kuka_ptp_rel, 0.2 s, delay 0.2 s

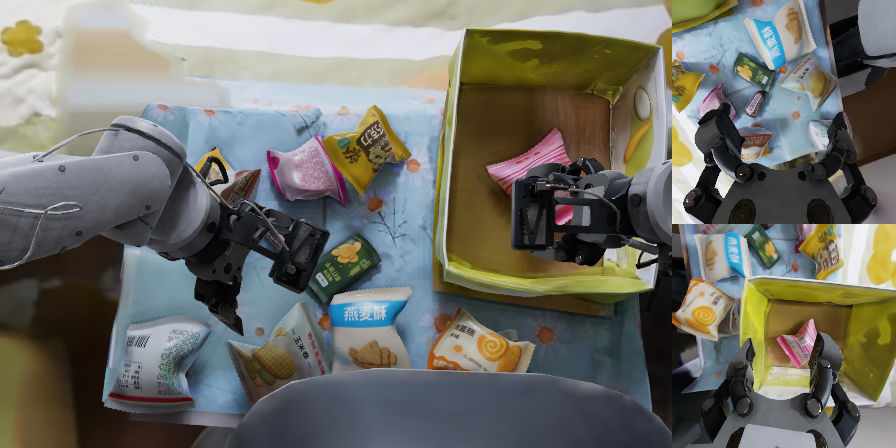R joints 46 -52 -76 -108 -26 -25 -6, 365 -182 186, 4 52 -85, 100 4 7, 79. L joints -6 -40 29 -109 36 -43 -22, 276 122 152, -24 -44 -86, -95 31 10, 118. Camera 198 33 1054, 16 1 -99, 7 -100 0

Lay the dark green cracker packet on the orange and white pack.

R: PTP_REL {A1 -1.25, A2 -4.92, A3 3.41, A4 -0.53, A5 2.37, A6 1.52, A7 3.04}
R: GRIP(78.5)
L: PTP_REL {A1 -1.01, A2 5.61, A3 -0.05, A4 -1.13, A5 4.70, A6 -3.01, A7 3.08}
L: GRIP(120.3)
